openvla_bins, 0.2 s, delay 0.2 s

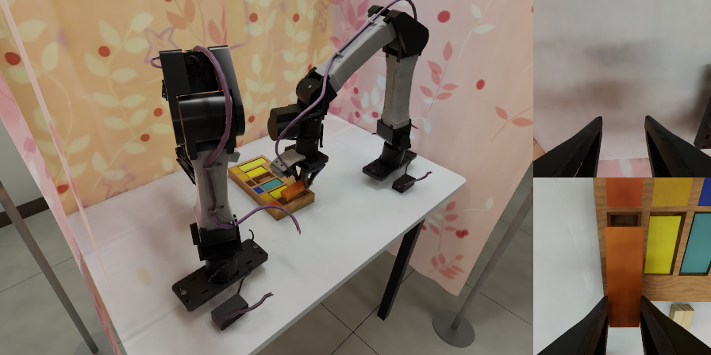R 98 9 904, -3 83 55, -59 -46 66, 28. L -156 17 805, 0 83 56, 59 45 -67, 42. Camera 608, 0 -81 -59

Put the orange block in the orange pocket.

128 128 128 128 128 128 47 128 128 128 128 128 128 122
